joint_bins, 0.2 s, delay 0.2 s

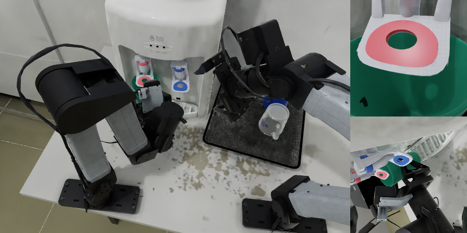R joints 40 59 56 -43 -11 83, 209 -18 227, 41 58 -70, -47 -53 -71, 97. L joints -48 93 9 60 -67 -23, 281 150 95, 92 35 -16, 36 -93 2, 70. Camera -223 15 719, 57 6 -82, 11 -99 0

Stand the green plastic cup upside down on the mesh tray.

128 128 128 128 128 128 251 117 121 126 111 123 114 170
